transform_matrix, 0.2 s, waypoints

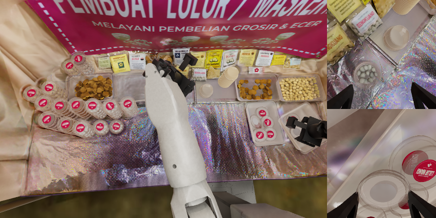R 374 -238 13, 10 -11 -99, 90 -42 14, 62. L 560 282 123, 17 -52 -84, -74 -62 24, 73. Base. Camera 271 394 775, 28 -4 -96, -3 -100 3
right matrix: 0.433 0.895 0.104 0.374 0.900 -0.422 -0.112 -0.238 -0.056 0.142 -0.988 0.013; gripper: 0.062
left matrix: 0.647 -0.743 0.169 0.560 -0.581 -0.625 -0.521 0.282 0.493 0.239 -0.837 0.123; gripper: 0.073
base: 0.000 0.000 0.000

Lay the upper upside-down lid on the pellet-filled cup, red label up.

right matrix: 0.433 0.895 0.103 0.374 0.899 -0.422 -0.113 -0.238 -0.058 0.142 -0.988 0.013; gripper: 0.057
left matrix: 0.671 -0.697 0.252 0.539 -0.399 -0.626 -0.670 0.274 0.625 0.349 -0.698 0.141; gripper: 0.074
